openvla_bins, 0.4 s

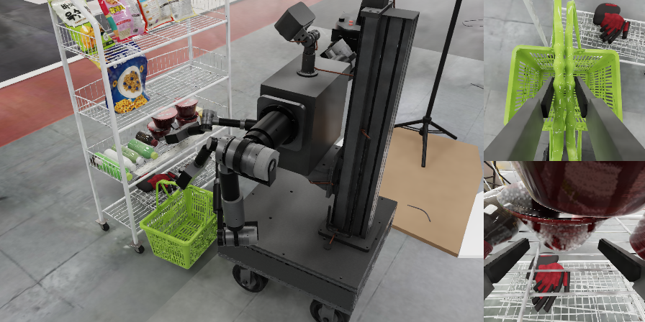R -358 -124 2138, -70 6 72, 62 -45 64, 82. L -241 108 1812, -44 59 68, 45 -51 73, 23. Base. Camera 1505, 0 -83 -56

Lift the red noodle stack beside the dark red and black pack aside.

146 114 110 149 112 150 255 128 128 128 128 128 128 50 128 128 128
